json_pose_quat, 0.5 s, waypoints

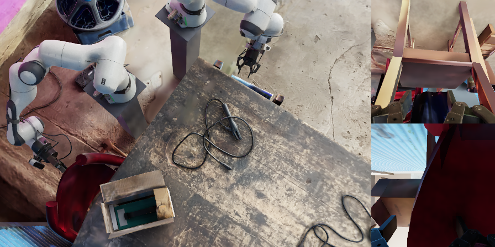R 74 -763 -34, 100 -3 7, 7 0 -100, 88. L 372 311 -286, 24 -74 -62, 95 31 0, 57. Camera 671 -555 2015, -15 18 -97, 75 66 0
{"right": {"position": [0.074, -0.763, -0.034], "rotation": [0.510, -0.475, 0.492, -0.522], "gripper": 0.088}, "left": {"position": [0.372, 0.311, -0.286], "rotation": [0.351, 0.529, 0.729, -0.256], "gripper": 0.057}}

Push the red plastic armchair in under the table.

{"right": {"position": [0.071, -0.766, -0.048], "rotation": [0.497, -0.487, 0.504, -0.512]}, "left": {"position": [0.373, 0.310, -0.286], "rotation": [0.351, 0.528, 0.730, -0.255]}}
